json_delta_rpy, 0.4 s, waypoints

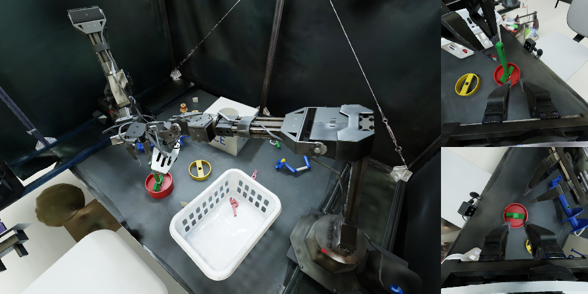R -146 48 132, -21 44 -87, 86 51 5, 28. L -150 131 95, -41 -72 -56, -85 52 -4, 19. Camera -345 -354 654, 54 42 -73, 62 -79 0

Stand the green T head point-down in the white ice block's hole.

{"right": {"position": {"x": -0.5, "y": -0.1, "z": 1.6}, "rotation": {"roll": 0.1, "pitch": 0.1, "yaw": 0.0}, "grip": 0.44}, "left": {"position": {"x": -18.6, "y": -8.3, "z": -22.1}, "rotation": {"roll": 1.6, "pitch": 0.7, "yaw": -2.1}, "grip": 0.30}}
